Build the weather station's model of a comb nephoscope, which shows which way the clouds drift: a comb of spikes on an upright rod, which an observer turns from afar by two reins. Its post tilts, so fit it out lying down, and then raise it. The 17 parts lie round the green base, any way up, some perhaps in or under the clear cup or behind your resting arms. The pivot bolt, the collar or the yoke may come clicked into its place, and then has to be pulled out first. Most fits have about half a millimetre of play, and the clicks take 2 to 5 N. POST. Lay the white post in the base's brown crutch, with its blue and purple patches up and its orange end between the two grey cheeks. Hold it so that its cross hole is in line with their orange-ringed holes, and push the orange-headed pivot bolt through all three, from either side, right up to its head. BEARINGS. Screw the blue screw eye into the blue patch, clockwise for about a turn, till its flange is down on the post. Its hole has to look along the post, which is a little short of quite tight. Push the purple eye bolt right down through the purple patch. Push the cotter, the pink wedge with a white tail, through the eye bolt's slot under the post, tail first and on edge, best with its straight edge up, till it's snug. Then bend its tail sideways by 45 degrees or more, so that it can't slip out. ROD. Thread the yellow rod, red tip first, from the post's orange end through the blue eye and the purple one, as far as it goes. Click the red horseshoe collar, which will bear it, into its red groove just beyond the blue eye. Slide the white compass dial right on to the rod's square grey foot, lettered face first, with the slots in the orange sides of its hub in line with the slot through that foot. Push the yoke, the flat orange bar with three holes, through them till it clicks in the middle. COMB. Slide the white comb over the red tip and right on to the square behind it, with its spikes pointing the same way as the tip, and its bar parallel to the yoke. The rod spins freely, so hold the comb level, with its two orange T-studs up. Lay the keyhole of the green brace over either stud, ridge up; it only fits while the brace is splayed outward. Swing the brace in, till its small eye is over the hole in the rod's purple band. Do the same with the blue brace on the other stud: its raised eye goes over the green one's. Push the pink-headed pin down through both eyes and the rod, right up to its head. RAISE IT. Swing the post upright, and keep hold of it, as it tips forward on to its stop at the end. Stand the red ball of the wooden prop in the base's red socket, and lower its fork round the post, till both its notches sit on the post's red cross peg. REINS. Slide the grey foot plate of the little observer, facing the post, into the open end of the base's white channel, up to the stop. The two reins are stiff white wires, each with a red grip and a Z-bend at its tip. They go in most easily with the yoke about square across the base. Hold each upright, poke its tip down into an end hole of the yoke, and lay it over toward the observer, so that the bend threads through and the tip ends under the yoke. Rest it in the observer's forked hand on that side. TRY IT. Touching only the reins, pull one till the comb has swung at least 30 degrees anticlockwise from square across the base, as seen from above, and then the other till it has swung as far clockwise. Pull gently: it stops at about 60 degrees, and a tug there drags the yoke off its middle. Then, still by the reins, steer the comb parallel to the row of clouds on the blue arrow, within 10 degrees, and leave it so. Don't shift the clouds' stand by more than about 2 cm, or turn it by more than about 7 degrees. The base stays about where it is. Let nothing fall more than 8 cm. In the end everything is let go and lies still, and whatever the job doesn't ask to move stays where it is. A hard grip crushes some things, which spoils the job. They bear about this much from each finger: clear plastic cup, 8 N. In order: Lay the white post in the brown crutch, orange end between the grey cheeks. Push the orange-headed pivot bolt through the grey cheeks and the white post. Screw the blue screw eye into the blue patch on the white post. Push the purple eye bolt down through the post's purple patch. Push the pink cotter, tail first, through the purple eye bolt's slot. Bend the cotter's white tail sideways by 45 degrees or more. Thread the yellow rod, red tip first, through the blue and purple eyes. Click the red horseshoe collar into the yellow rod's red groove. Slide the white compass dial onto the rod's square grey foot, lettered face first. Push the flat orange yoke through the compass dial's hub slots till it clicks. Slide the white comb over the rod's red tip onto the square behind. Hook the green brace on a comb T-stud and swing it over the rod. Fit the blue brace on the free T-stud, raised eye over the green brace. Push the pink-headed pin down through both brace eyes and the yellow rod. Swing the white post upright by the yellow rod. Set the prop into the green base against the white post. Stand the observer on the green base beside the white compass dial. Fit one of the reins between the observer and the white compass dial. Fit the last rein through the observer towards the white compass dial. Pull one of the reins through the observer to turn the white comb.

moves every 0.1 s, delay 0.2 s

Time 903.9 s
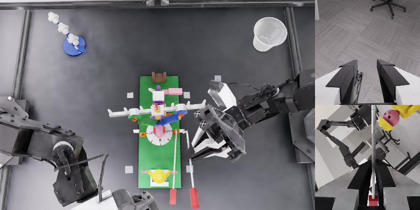C573 R513649264420535452555576465002 L489615219544529415413491452023

L515519523521500492500
L515519524522500492500
L517518527522500492500
L517516528522500493500
